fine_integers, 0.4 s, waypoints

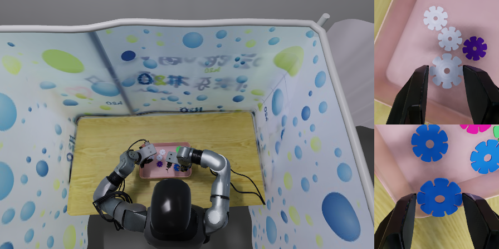R 235 -25 66, 0 0 -100, 95 -31 0, 40. L 270 150 63, 23 -42 -88, -88 -47 0, 30. Camera 44 -23 1134, 36 0 -93, 4 -100 2
23464,-2485,6610,25368,18501,-53,3996,26964,15012,6335,24157,-14581,6213,2970

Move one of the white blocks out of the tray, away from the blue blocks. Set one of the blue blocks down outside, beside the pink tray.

23366,-2472,6612,25370,18509,-75,3278,26852,14874,6569,23919,-14588,6262,2286
